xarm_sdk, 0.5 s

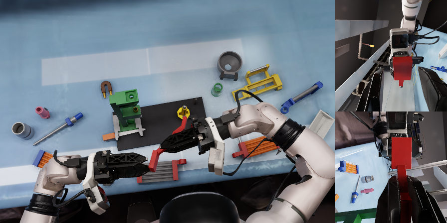R 202 29 283, -23 97 -5, 26 11 96, 10. L 171 78 287, -2 -99 14, -27 -13 -96, 40. Camera 86 37 952, 28 -3 -96, -10 -100 0
right.set_servo_cartesian([202.0, 29.1, 282.5, 93.1, -16.2, -167.6])
right.set_gripper_position(100)
left.set_servo_cartesian([170.8, 77.9, 286.8, -81.6, -15.1, 176.5])
left.set_gripper_position(410)

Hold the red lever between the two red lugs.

right.set_servo_cartesian([202.0, 29.1, 282.5, 93.1, -16.1, -167.6])
right.set_gripper_position(0)
left.set_servo_cartesian([170.1, 56.4, 287.7, -82.2, -15.0, 176.7])
left.set_gripper_position(409)
